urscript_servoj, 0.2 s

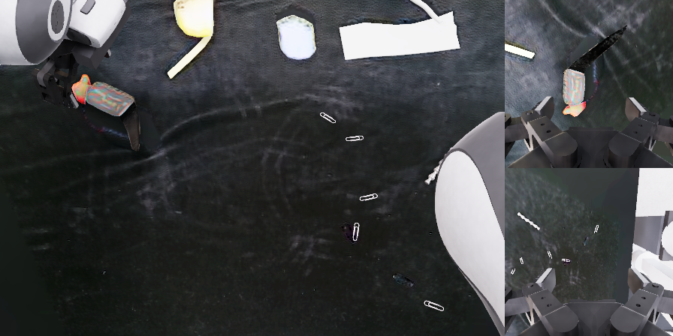R joints 1 -40 -1 -154 0 112 45, 325 -245 301, -4 1 -100, -100 0 4, 85. L joints -1 16 -1 -122 -1 138 66, 573 238 142, 0 -1 -100, -93 37 0, 85. Camera 129 -17 870, 39 2 -92, 4 -100 0
servoj([0.0094, -0.6934, -0.0103, -2.6897, 0.0061, 1.9593, 0.7856]) # right
rq_move(0) # right
servoj([-0.0140, 0.2792, -0.0088, -2.1317, -0.0133, 2.4117, 1.1547]) # left
rq_move(0) # left

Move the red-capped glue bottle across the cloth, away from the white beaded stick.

servoj([-0.0163, 0.4428, -0.0072, -2.0012, 0.0008, 2.4443, 1.1963]) # left
